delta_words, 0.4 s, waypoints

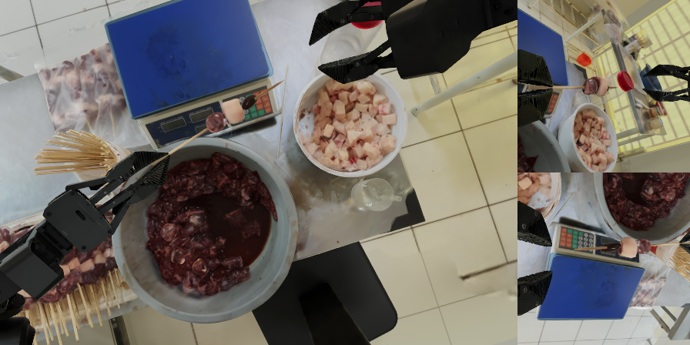R 80 388 195, -56 82 12, -44 -43 79, 32. L -161 443 54, 68 36 64, 49 42 -76, 3. Camera 735, -2 100 7, 100 2 0

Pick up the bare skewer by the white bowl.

R right 11 up 4 near 4 tipaway 1 ccw 4 tipright 3 close 1 L left 52 down 5 near 103 tipnear 2 ccw 11 tipright 1 close 3
